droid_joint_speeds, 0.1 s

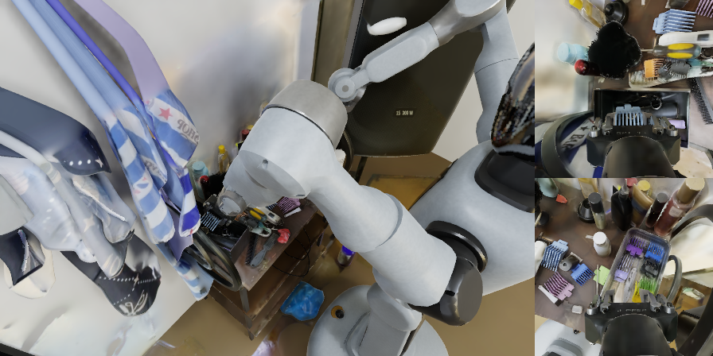R joints -119 -61 66 103 145 -36 24, 517 -155 133, 27 8 -96, 42 -91 5, 46. L joints 107 69 -33 -112 -86 17 -2, 535 288 129, 49 7 -87, -84 -22 -50, 49. Camera 61 533 917, 45 -46 -77, -72 -69 0

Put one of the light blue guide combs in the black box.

[0.00, 0.00, 0.00, 0.00, 0.00, 0.00, 0.00, 0.54, 0.18, 0.02, -0.04, 0.18, 0.01, -0.02, 0.01, 0.66]
